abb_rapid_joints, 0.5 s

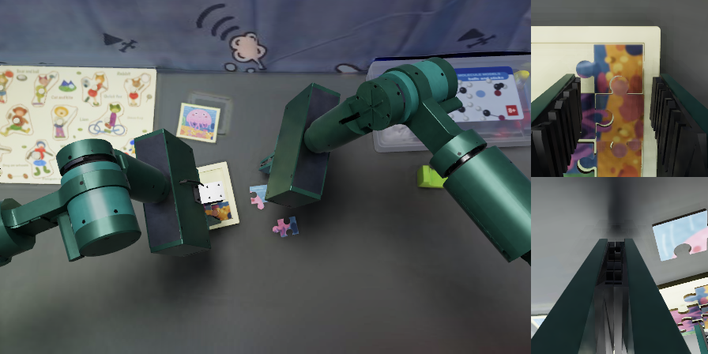R joints -60 98 76 -51 18 67 128, 438 -13 38, 8 36 -93, -98 22 0, 2. L joints -108 -91 143 -82 -17 77 10, 368 83 37, 5 -26 -96, -97 -22 1, 34. Camera 221 -8 714, 28 0 -96, 0 -100 0
T_ROB_R: MoveAbsJ [-60.4,98.1,76.5,-50.8,18.0,66.5,128.4], vmax, fine, tool0;
T_ROB_R: g_MoveTo 1.6;
T_ROB_L: MoveAbsJ [-107.7,-90.9,142.6,-81.6,-16.9,77.1,9.9], vmax, fine, tool0;
T_ROB_L: g_MoveTo 33.9;

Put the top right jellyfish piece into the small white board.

T_ROB_R: MoveAbsJ [-58.6,93.7,85.2,-46.1,19.6,57.3,133.9], vmax, fine, tool0;
T_ROB_R: g_MoveTo 1.8;
T_ROB_L: MoveAbsJ [-114.6,-102.3,143.1,-62.1,-14.3,69.6,12.9], vmax, fine, tool0;
T_ROB_L: g_MoveTo 53.1;
